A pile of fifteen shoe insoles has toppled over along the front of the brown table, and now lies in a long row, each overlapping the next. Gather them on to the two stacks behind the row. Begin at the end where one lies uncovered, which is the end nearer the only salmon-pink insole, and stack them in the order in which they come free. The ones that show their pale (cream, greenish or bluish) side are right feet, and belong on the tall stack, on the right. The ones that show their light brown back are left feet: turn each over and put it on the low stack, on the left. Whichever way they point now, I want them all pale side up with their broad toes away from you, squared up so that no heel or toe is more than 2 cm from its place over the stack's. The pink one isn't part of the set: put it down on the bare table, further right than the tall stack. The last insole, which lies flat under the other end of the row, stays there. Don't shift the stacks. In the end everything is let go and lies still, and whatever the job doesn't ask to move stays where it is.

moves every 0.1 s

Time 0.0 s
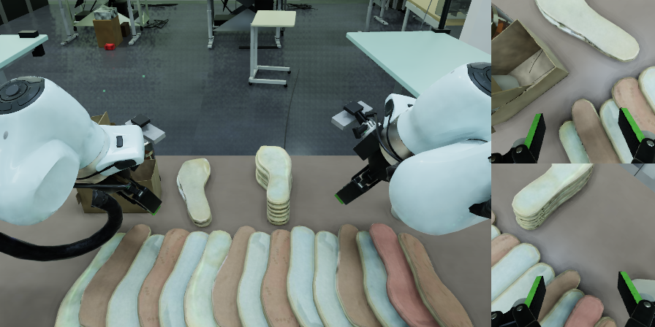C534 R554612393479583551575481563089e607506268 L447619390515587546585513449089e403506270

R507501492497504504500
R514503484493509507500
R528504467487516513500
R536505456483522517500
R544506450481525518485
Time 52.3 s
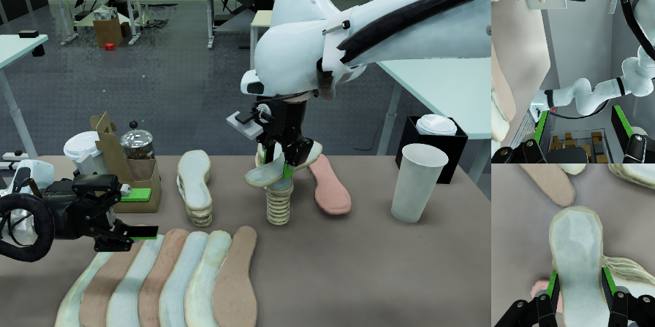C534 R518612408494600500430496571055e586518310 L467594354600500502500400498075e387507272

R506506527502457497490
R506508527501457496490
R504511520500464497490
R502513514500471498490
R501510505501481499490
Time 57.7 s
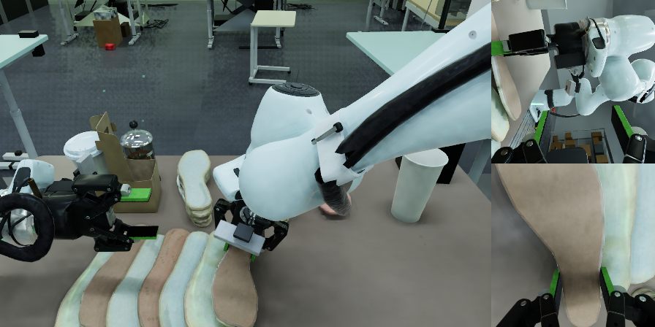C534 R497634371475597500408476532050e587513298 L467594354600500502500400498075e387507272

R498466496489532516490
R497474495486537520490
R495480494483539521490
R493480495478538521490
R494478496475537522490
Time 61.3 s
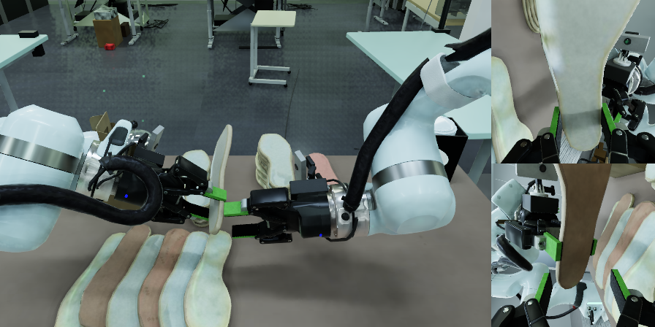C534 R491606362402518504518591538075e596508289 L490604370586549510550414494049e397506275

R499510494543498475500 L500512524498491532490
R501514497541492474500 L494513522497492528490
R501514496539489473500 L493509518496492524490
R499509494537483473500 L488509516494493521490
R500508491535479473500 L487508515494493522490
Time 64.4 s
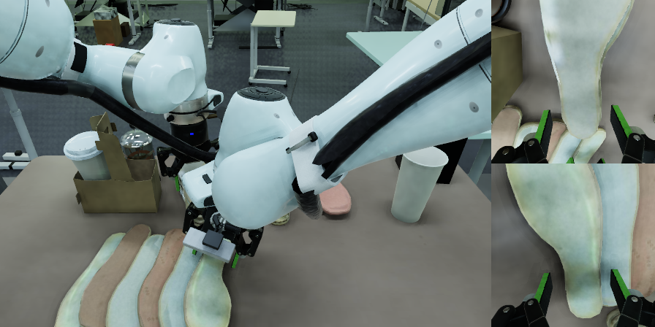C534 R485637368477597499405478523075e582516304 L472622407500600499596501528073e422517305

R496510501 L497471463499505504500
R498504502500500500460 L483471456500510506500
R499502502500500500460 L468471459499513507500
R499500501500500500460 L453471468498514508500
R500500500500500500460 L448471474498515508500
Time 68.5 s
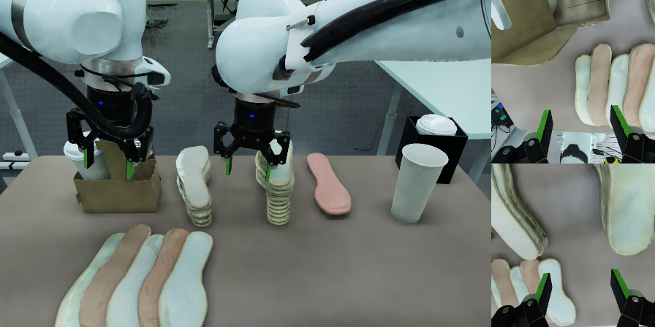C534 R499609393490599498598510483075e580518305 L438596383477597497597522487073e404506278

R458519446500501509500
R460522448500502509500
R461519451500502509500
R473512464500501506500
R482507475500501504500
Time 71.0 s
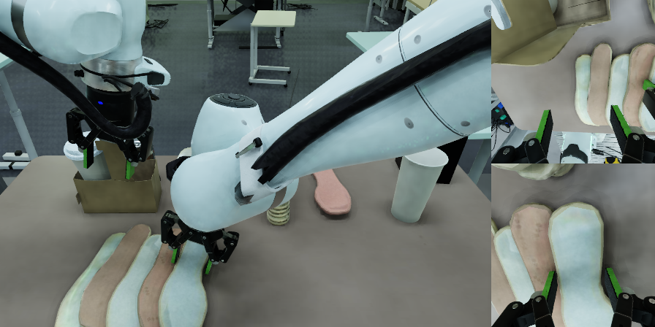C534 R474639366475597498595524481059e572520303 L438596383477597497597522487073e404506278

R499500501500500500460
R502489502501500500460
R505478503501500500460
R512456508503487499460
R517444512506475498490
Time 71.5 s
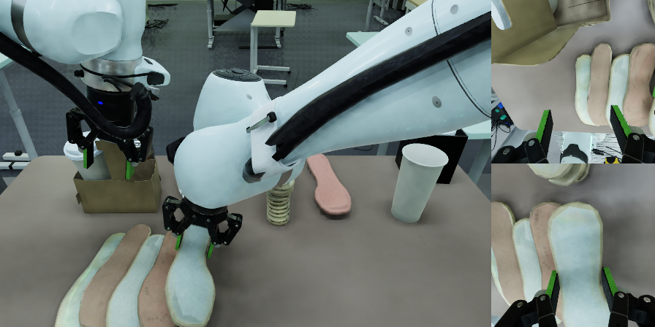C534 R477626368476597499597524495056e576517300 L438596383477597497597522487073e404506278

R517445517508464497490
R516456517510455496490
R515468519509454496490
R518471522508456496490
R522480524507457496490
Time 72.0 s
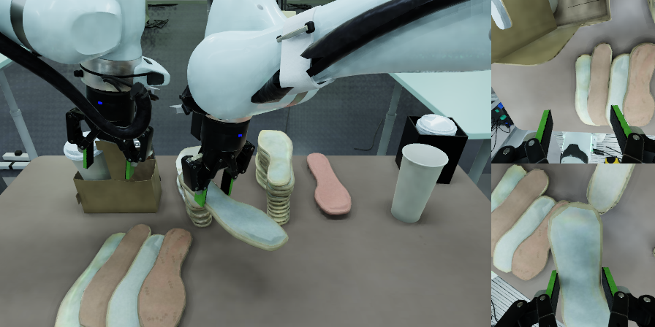C534 R486605379483598499568513572056e582514300 L438596383477597497597522487073e404506277

R522488526507458497490
R524498529506459497490
R524500530506459497490
R523500529505458497490
R524500529505458497490
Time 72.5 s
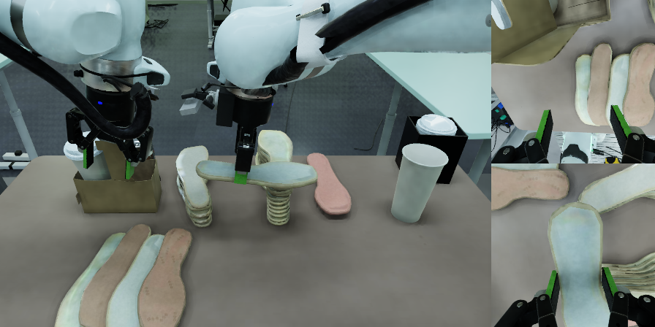C534 R499604394489599500495500600056e584516305 L438596383477597497597522487073e404506277

R524501529504459497490
R524501529504459497490
R524501529503458496490 L510507496
R524502529502458496490 L519514492
R523507529501457497490 L538528484
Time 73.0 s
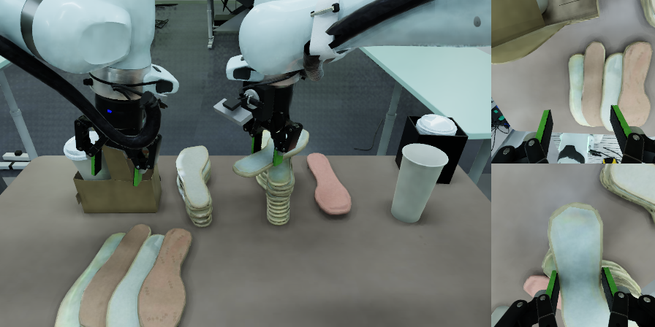C534 R513605410495600499424497565056e585519312 L443600380477597497597522487073e405506278

R523510529501457497490 L548536481
R518515523501463497490 L552540479
R512517516501469498490 L550538480
R504514508501479499490 L535526486
R502509504501488499490 L524517491
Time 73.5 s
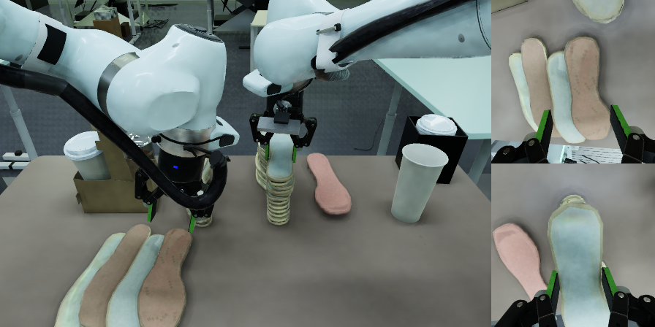C534 R520612419500600500401500513056e586524319 L466617370477597497597523487073e413508284

R499503500500495499490 L509505498
L504502500
L501500500
hold
hold
hold
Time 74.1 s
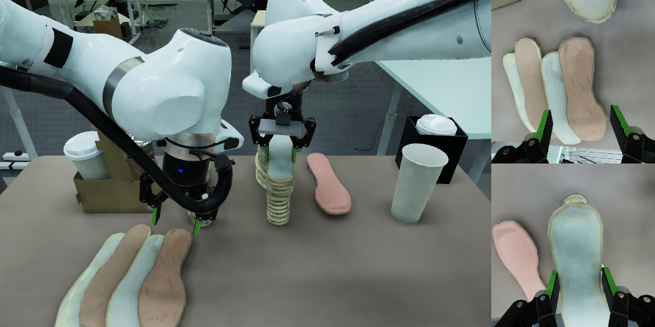C534 R520613419500600500401500511056e586524319 L468618370477597497597522487073e414508284

hold
hold
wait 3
R500501500500500500520 L498508499
R500501500500500500520 L496516498501501500500
R500500500500500500520 L493531498
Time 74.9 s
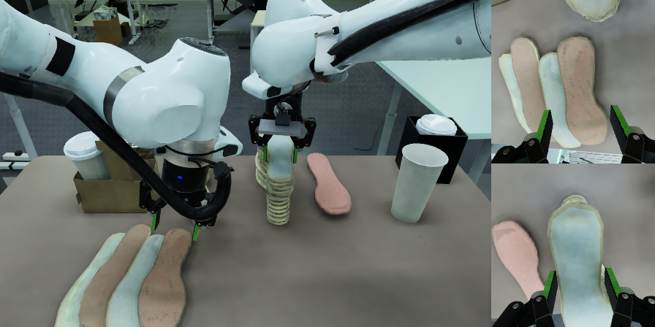C534 R520613419500600499401500511066e586524320 L467623369477597497597522487073e414508286

R500500500500500500514 L490540497502502500500
R500500500500500500505 L491538498
L493530500
L495516501
L496511501
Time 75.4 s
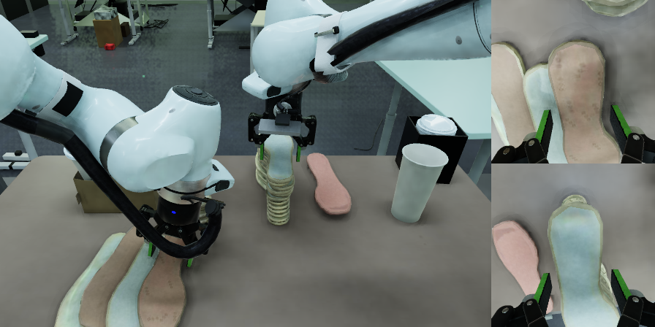C534 R520613419500600499401500511076e586524320 L463638368477597498596523485073e417509289

L499505500501500500460
L499503501501500500460
L499501501500500500460
L499500500500500500460
L503489500501499499460
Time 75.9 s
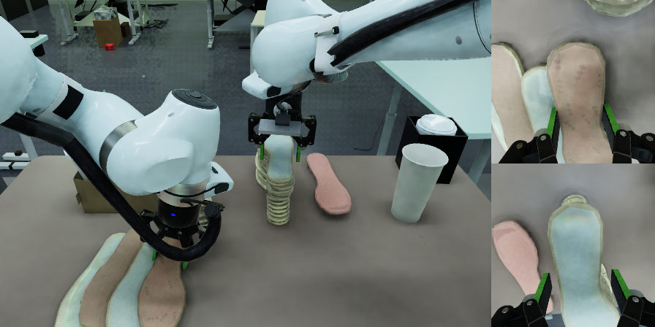C534 R520613419500600499401500511076e586524320 L463639369477597499597522486055e416509289

L506479500501498498460
L509470497502482490460
L511470494504467481490
R499491496 L508476495502460476490
R497482493 L508482492498457475490
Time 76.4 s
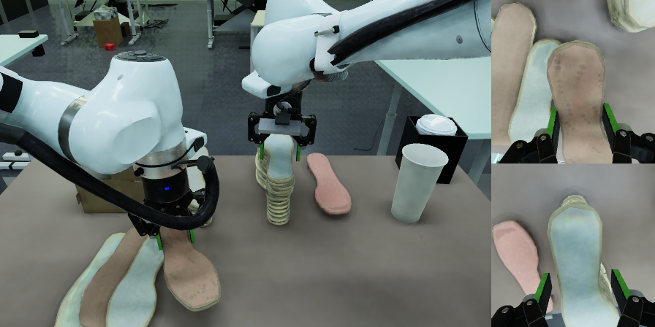C534 R519612419500600500401500511076e586524319 L468626368502600499595499530055e408507279

R489475474499513507500 L510485494492457475490
R482476458498526514500 L510484495489458475490
R484485454496536519500 L509482495483459476490
R486490460493542522500 L509482495479459476490
R486494468488542524500 L511481495474461477490
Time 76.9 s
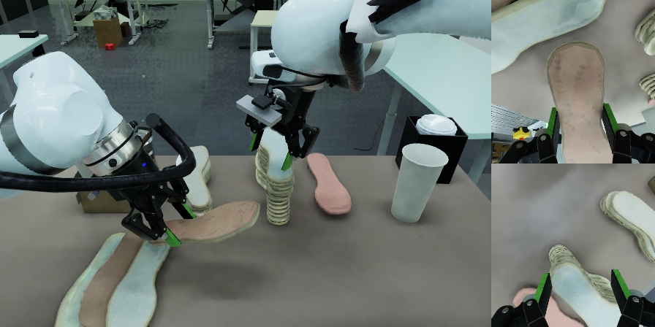C534 R511601400470595499428478566076e593512300 L474616366553585494528489595055e400506271

R485493468485541524500 L510481495472463477490
R484491466480540523500 L509480495468466477490
R485492466478539523500 L508481496465468477490
R486496467474536523500 L509481496462471478490
R486499467472534524500 L509482497460474478490
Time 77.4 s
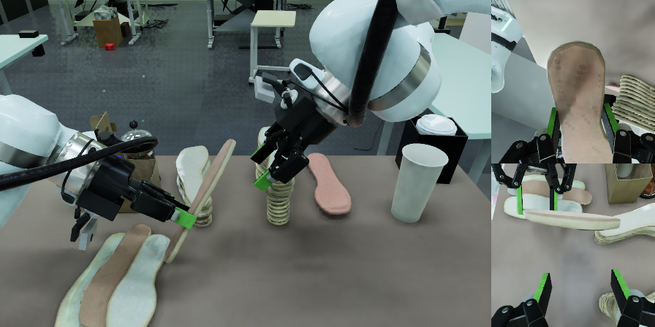C534 R503598382432573498501504600076e598507285 L479605364587549494475553581055e397506272

R485500466468530524500 L509482496458478478490
R486498467466528523500 L508482497457480477490
R485496467463524523500 L507482497458485478490
R485494468462522523500 L507484497459489478490
R484494469460518523500 L505488499470494483490
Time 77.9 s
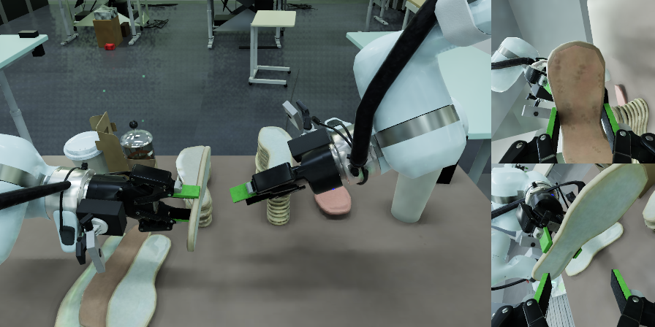C534 R496597366409541497528567569076e600506279 L482597362600510500491598516055e398506278

R483494470459515523500 L504493499482497489490
R479495476460510522500 L502495499491499495490
R477497482462507521500 L500498500
R480498493473503515500
R486499499483501510500
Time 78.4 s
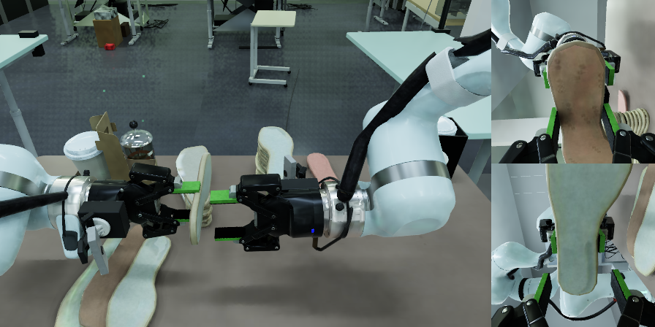C534 R485596354400502498503600499076e596507286 L483595362600500502500600499055e400507281

R494496502492500504500
R498498501
hold
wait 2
R496500501
R491500501499501499500 L500500499
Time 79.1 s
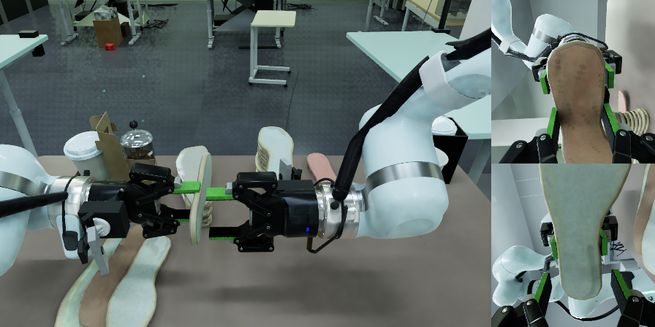C534 R483595354400500498501600495076e595508288 L483595362600499502501600499055e400507281

R487500502
R487501501
R492501502500500501460
R496501502500501501460
R499500501500501500460
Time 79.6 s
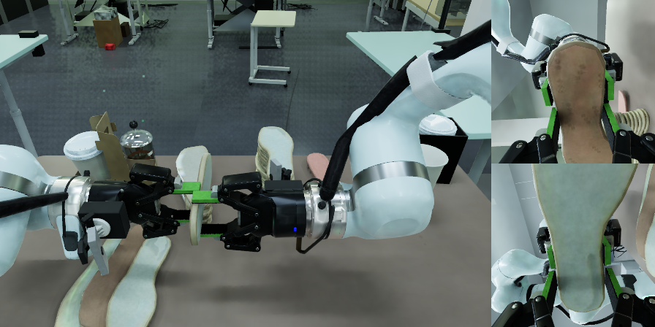C534 R479595355400501498501600494059e594508289 L483595362600499502501600499055e400507281

R500500500500500500460
R500499500500500500460 L500499500500500500520
R499499500500500500460 L499500500500500501520
R503503508500500499460 L489500501501500501520
R507506516 L478500501501500501513
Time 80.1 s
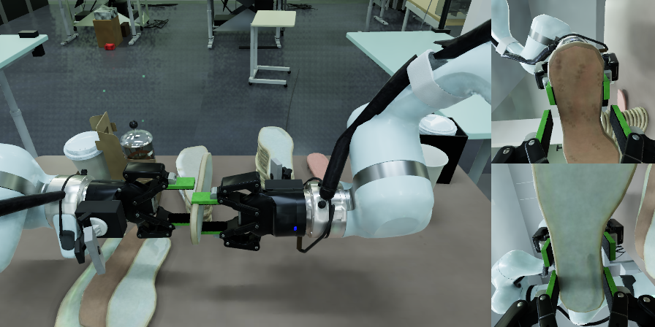C534 R480596356400502499502600494056e594509290 L481595362600501502499600500074e398507279

R502515537501497486490 L463499501516500508500
R493522550501493475490 L456499502530501515500
R486518553502491467490 L458498503539503521500
R488517541503491467490 L465501500543507523500
R493520535504492468490 L471503502542511525500
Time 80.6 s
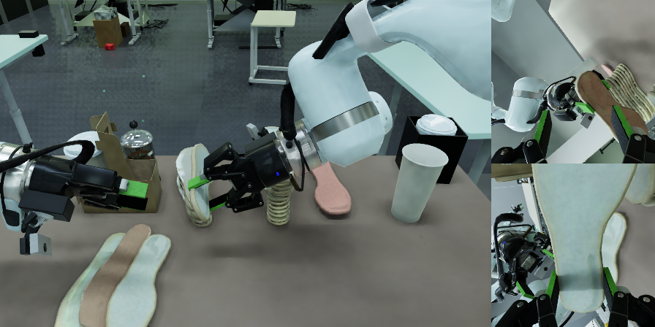C534 R477606378413549489549587503055e588513301 L460595364594532505472574561075e389507261

R493515535504492471490 L469501502541513525500
R494517535505493471490 L467502503540518526500
R494518537506494470490 L467503502538521527500
R493516538507495468490 L468502503535525527500
R494517540507495467490 L467501503533527527500
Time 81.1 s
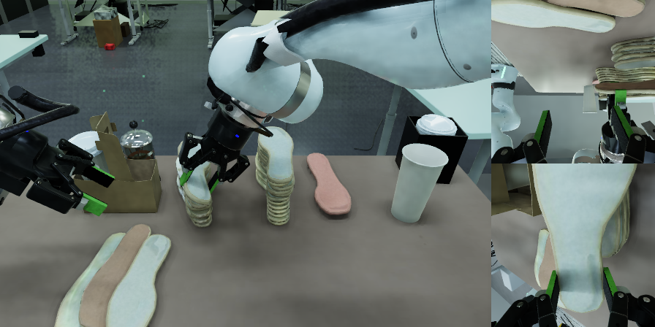C534 R474614396454588489586548520055e575525313 L443595365571570509489498599075e388511246

R495520538507496468490 L466501503529531527500
R495521533506497471490 L466500503527533528500
R497520523505499476490 L468500503521533526500
R499518516504500481490 L470500503518532525500
R500512507503499488490 L478501502511524518500
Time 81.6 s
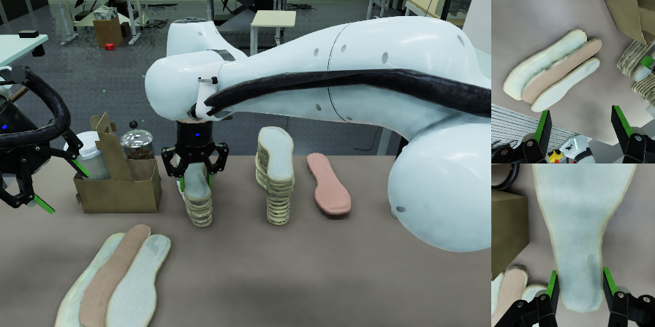C534 R472625408496600498596504526055e557547323 L427595367537592512555468577075e389512241

R500507503501499493490 L486500501506515512500
R501501501500500497490 L494501499502507505500
R502500501 L498500500
hold
hold
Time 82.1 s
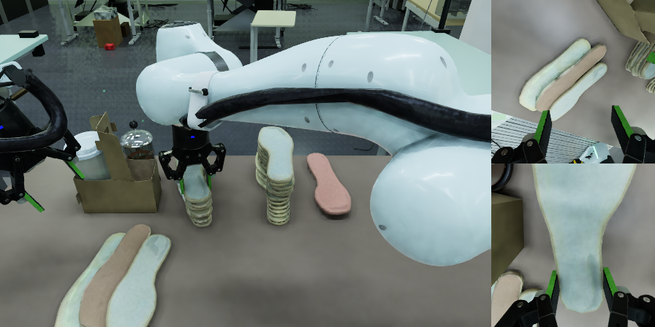C534 R472626408500600499596500527055e554552323 L424595367531594512564470571075e389512241

hold
hold
R500501500500500500520
R500501500500500500520
R500492498500500500520
R500483496500500500514
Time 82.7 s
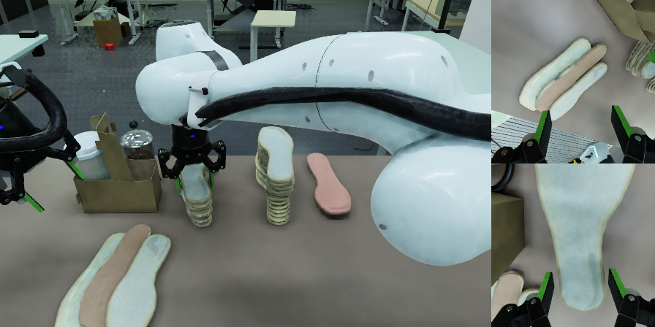C534 R472626408500600499596500527071e554551323 L424595367531594512564470571075e389512241

R500481485500502500505
R500487475500504501500
R496495461500509504500
R493496453500513507500
R483498447499516509500
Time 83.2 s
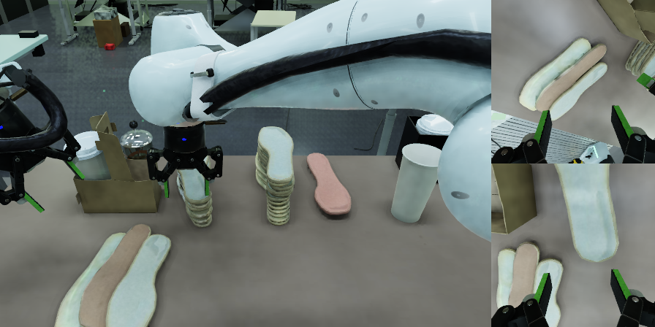C534 R470618393495600499599505514075e559535313 L424595367531594512564470571075e389512241

R473500446498519509500
R470504450498518509500
R474504454498516508500
R485503467498511506500
R491502478498507504500
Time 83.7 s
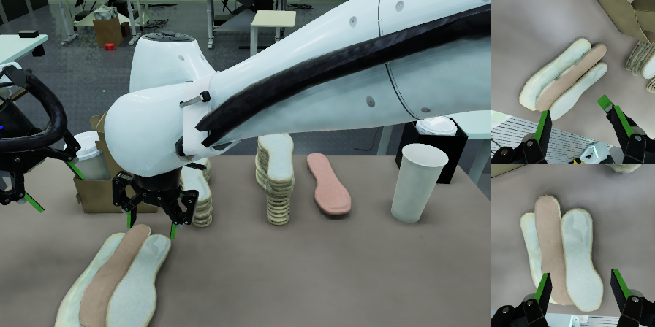C534 R457619367480598499596520483075e564524300 L424596367531594512564470571075e389512241

R496501493499503502500
R498501498
hold
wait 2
R498508499
R496516498
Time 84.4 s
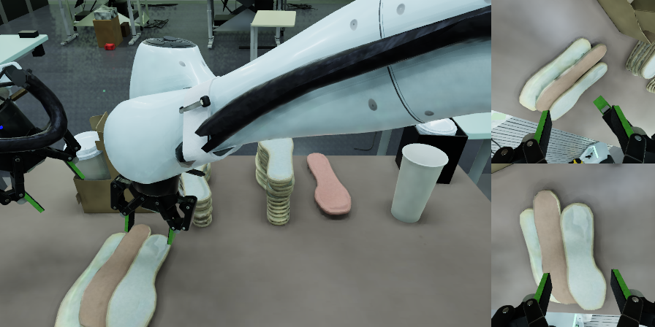C534 R457619366479598499596521481075e564524300 L424595367531594512564470571075e389512241

R492531497
R489540497501500501500
R489538499
R491530500
R495516501
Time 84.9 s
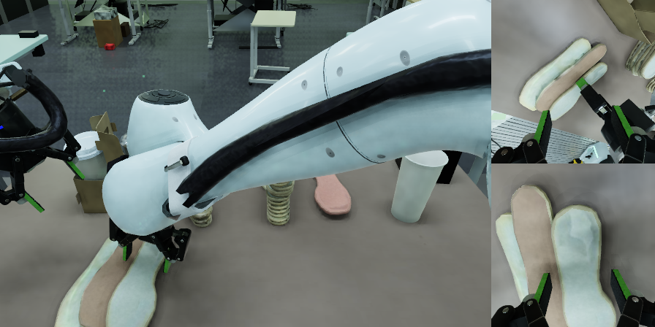C534 R453638365478598500596521481075e557530302 L424595367531594512564470571075e389512241

R496509500
R498504500500500500460
R498503500500500500460
R498501501500500500460
R499501501500500500460
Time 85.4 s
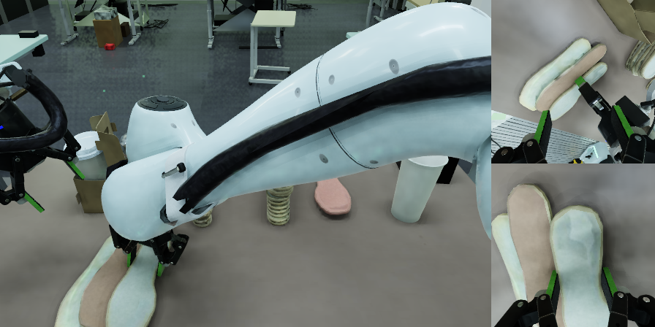C534 R452640365478598500596521482055e556531303 L424595367531594512564470571075e389512241

R503490502500500500460
R507481504500500500460
R521463513502490499460
R533455520504481498490
R536457524505470497490
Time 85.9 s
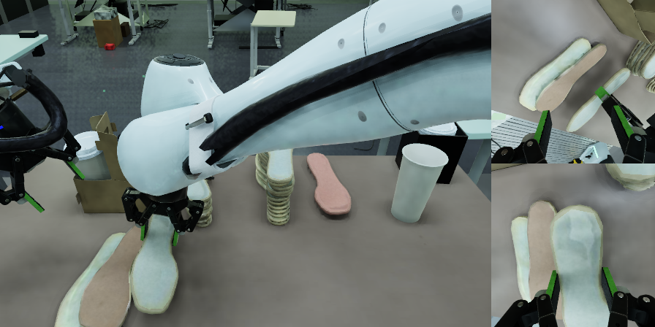C534 R462624372480598501598520503055e564525302 L424595367531594512564470571075e389512241

R532464522507461497490
R526472521507459497490
R527473521507458497490
R527473519506458497490 L505504501502506504500
R526474519506459497490 L509509501504512508500
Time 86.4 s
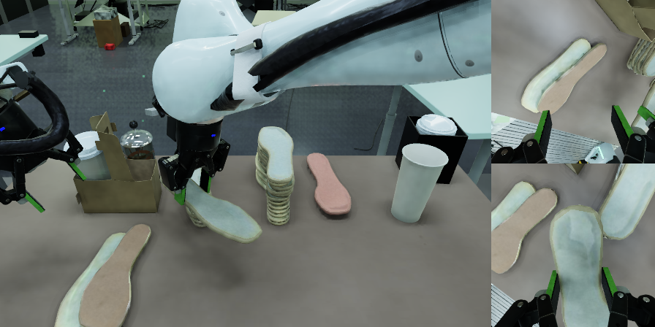C534 R476608384485599500566510575055e573520304 L425596367528595512570471566075e390511243

R527477520505459497490 L519520503506521516500
R527478520505459497490 L523527503507529521500
R528482522504460497490 L529531504505534524495
R529485522504461497490 L528531505503536525495
R530498523503461497490 L525527506500534524500
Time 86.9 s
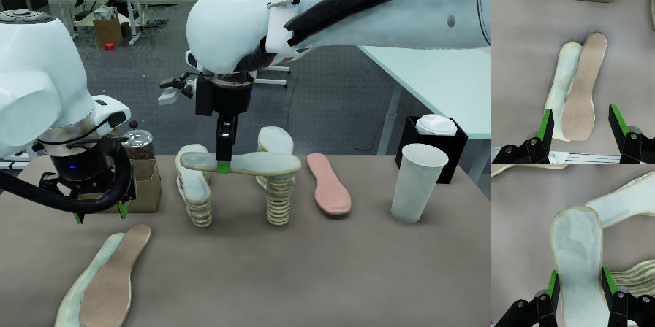C534 R491599396490600500494499600055e578519307 L439611368495599512599504510070e396507256

R530507523503461497490 L524524506497531522500
R529513523503460497490 L515516505497521515500
R528512523503460498490 L510509504498513510500
R529510524502461498490 L501502501499506505500
R531509524501461498490
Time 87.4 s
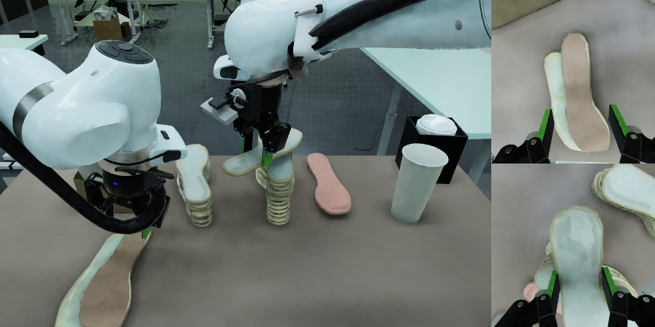C534 R508604409496600500427497568055e581521312 L446618370478597511595524480070e404506268

R530504525501461498490
R530499524501461498490
R523505518500466498490
R516514513500471498490
R505516507500481498490
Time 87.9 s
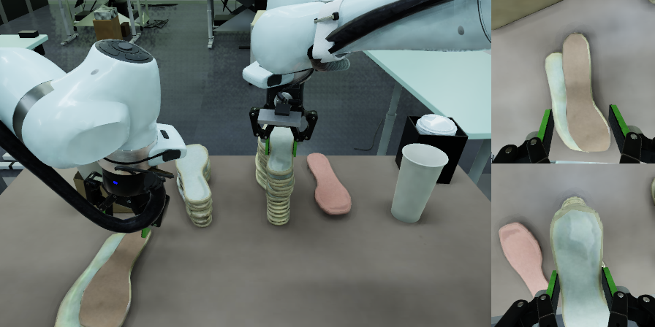C534 R520609418500600499401500512055e584523317 L445618370478597511595524481070e404506268

R501510503500490499490
R499502499500495500490
hold
hold
hold
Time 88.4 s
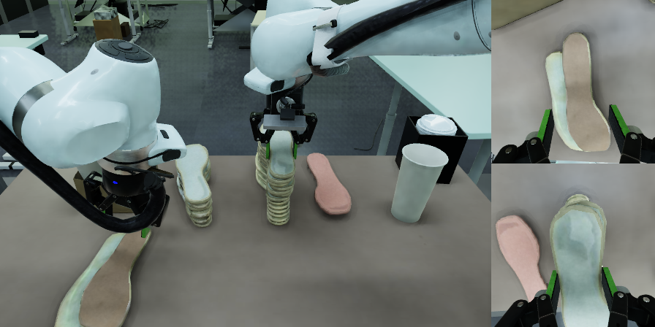C534 R520610419500600499400500505055e584524318 L445618370478597511595524481070e404506268

hold
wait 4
R500500500500500500520 L499508500
R500500500500500500520 L497516500
R500500500500500500520 L493531502
R500500500500500500514 L491540504501500500500
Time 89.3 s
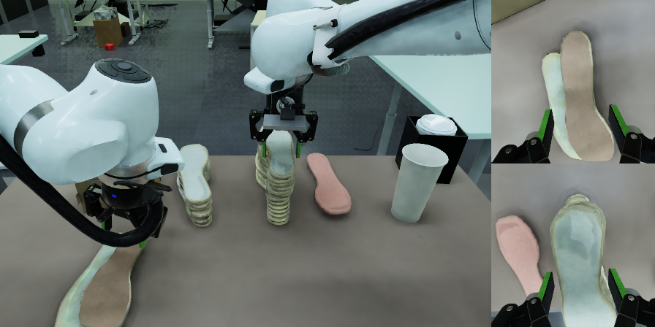C534 R520610419500600499400500505070e584523318 L444624369477597511595524481070e405506270

R498490495500501500505 L492538505
R496481490500502501500 L494531504
R487476468498517509500 L496517504
R481481451496532516500 L497511503
R482489450492541521500 L500505502500500500460
